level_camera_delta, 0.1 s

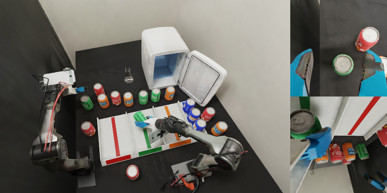R -5 887 405, -48 80 35, -81 -25 -53, 74. L -418 756 558, -14 79 60, 98 3 20, 74. Camera 971, 1 83 56, 100 -2 0

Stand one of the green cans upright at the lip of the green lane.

R501507488477516504461 L500500500500500500499
